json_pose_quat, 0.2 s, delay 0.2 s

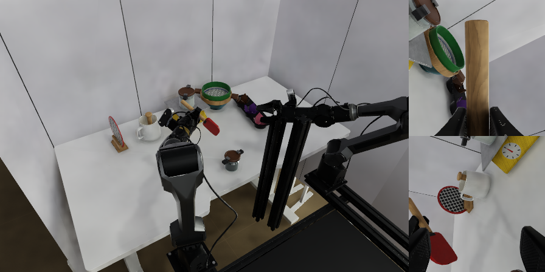R 240 -151 195, 80 55 -25, 0 -41 -91, 65. L 346 79 219, 65 -75 -12, -30 -39 87, 15. Camera -393 497 848, 64 -40 -66, -53 -85 0
{"right": {"position": [0.240, -0.151, 0.195], "rotation": [0.486, -0.752, 0.243, -0.373], "gripper": 0.065}, "left": {"position": [0.346, 0.079, 0.219], "rotation": [0.546, 0.743, 0.078, 0.380], "gripper": 0.015}}

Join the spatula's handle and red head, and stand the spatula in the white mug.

{"right": {"position": [0.265, -0.206, 0.191], "rotation": [0.396, -0.760, 0.313, -0.409]}, "left": {"position": [0.399, 0.111, 0.222], "rotation": [0.461, 0.752, 0.060, 0.467], "gripper": 0.009}}
